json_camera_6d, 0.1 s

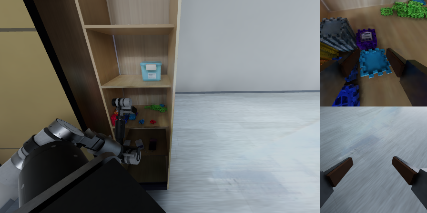R 785 635 481, 50 31 81, 75 31 -58, 74. L -251 61 989, 15 30 94, 98 9 -18, 48. Base. Head 40 29. Camera 584, -1 -88 -48
{"right": {"position": [0.785, 0.635, 0.481], "rotation": [0.429, -0.900, 0.080, 0.755, 0.308, -0.579], "gripper": 0.074}, "left": {"position": [-0.251, 0.061, 0.989], "rotation": [0.140, -0.950, 0.280, 0.979, 0.090, -0.185], "gripper": 0.048}, "base": [0.000, 0.000, 0.000], "head": [0.698, 0.499]}

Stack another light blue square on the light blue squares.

{"right": {"position": [0.785, 0.635, 0.481], "rotation": [0.429, -0.900, 0.080, 0.755, 0.308, -0.579], "gripper": 0.074}, "left": {"position": [-0.260, 0.063, 0.992], "rotation": [0.160, -0.949, 0.273, 0.973, 0.106, -0.204], "gripper": 0.030}, "base": [0.000, 0.000, 0.002], "head": [0.698, 0.499]}
